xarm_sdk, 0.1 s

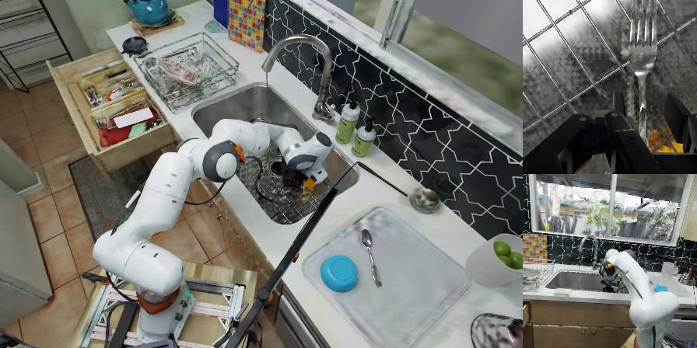R 538 -378 45, -6 27 -96, 99 14 -2, 39. Camera -243 -364 1238, 58 9 -81, 16 -99 0
arm.set_servo_cartesian([538.1, -377.9, 45.4, -179.0, -16.2, 97.8])
arm.set_gripper_position(369)

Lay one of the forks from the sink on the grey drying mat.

arm.set_servo_cartesian([542.3, -378.9, 35.2, -180.1, -16.5, 97.8])
arm.set_gripper_position(365)
